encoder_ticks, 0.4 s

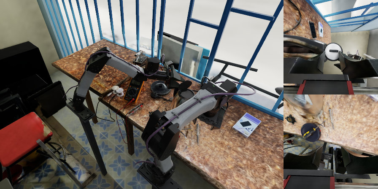R joints -12 77 78 -71 -10 -25, 259 -357 210, 38 11 -92, 26 -97 0, 69. L joints -40 122 84 31 13 -80, 432 -128 216, 61 -78 -11, -5 -18 98, 50. Camera -278 -458 853, 54 48 -70, 67 -75 0
1913,2923,2940,1246,1929,1765,69,1598,3433,3004,2401,2191,1136,50

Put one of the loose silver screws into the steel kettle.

2081,2937,2959,1232,1987,1879,69,1656,3163,2865,2190,2186,1294,50
